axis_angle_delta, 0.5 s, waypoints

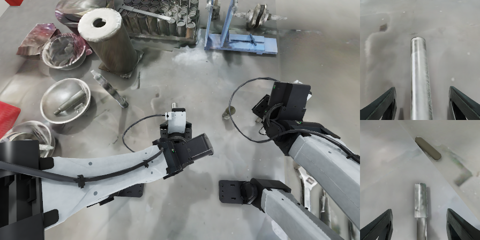R 284 -313 80, 54 -45 -71, -64 -77 -1, 61. L 229 30 40, 78 10 -62, 9 -99 -4, 59. Camera 77 -5 540, 31 4 -95, 5 -100 -2

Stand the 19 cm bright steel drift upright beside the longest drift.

right position: 0.0 0.0 0.0; rotation: -0.63 -0.45 -0.63 0.1; gripper: 6.0
left position: 0.6 0.0 -2.7; rotation: -0.90 -0.09 0.42 1.5; gripper: 3.9
